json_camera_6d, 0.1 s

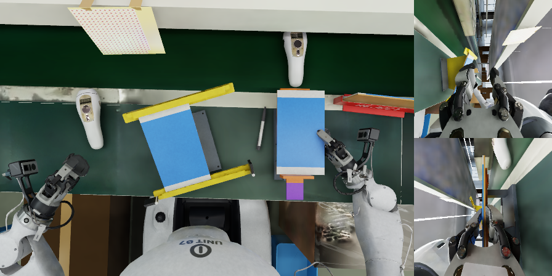R 333 -16 869, -63 -78 3, 1 2 100, 6. L -317 57 708, 58 -81 2, -1 -3 -100, 30. Camera 962, -1 -3 -100
{"right": {"position": [0.333, -0.016, 0.869], "rotation": [0.777, -0.629, 0.006, 0.012, 0.024, 1.000], "gripper": 0.006}, "left": {"position": [-0.317, 0.057, 0.708], "rotation": [-0.814, -0.580, 0.019, -0.006, -0.026, -1.000], "gripper": 0.030}}

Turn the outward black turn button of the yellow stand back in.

{"right": {"position": [0.331, -0.019, 0.842], "rotation": [0.777, -0.630, 0.019, 0.002, 0.033, 0.999], "gripper": 0.000}, "left": {"position": [-0.317, 0.057, 0.708], "rotation": [-0.814, -0.581, 0.019, -0.005, -0.026, -1.000], "gripper": 0.030}}
